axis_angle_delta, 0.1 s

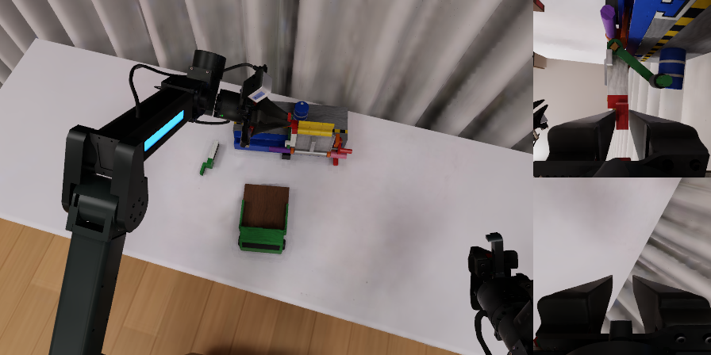R 314 -299 201, 71 -4 -71, 67 37 65, 21. L 541 44 141, 9 -96 -26, 99 11 -9, 13. Camera 149 6 763, 38 7 -92, 20 -98 0

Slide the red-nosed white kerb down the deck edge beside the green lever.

right position: 0.0 0.0 0.0; gripper: 2.1
left position: 0.0 0.0 -0.1; rotation: -0.24 -0.96 -0.11 0.1; gripper: 2.6
